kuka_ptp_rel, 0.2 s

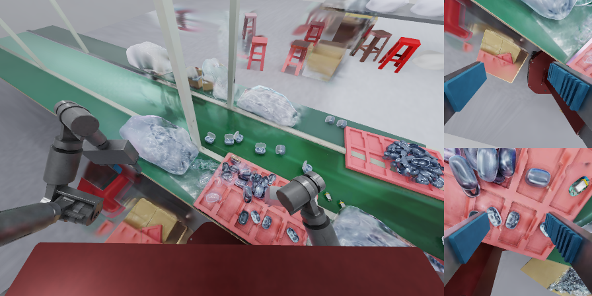R joints 106 -111 56 103 -15 -124 -141, 233 -223 174, 9 -4 -100, -16 -99 2, 65. L joints -117 -76 112 -114 -31 133 -37, 342 389 266, -3 0 -100, 2 -100 0, 74. Torso joints 249. Base. Camera 59 1 814, 58 1 -81, 1 -100 -1

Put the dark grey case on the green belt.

R: PTP_REL {A1 -0.78, A2 -4.85, A3 -2.99, A4 -9.60, A5 -0.65, A6 5.07, A7 12.59}
R: GRIP(61.7)
SET_base({forward 0.2, left 0.0, turn_left 0.27})
